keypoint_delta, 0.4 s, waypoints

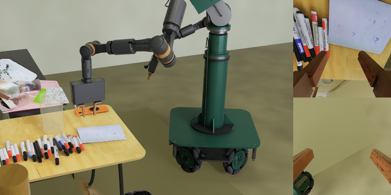R 18 951 2650, -32 95 6, 11 -2 99, 72. L -248 756 1625, 0 100 -1, 91 1 41, 39. Base. Camera 887, 0 39 92, 100 0 0

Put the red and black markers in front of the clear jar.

R500500500500500500500500500 L501500500494500497503500501 B502520500
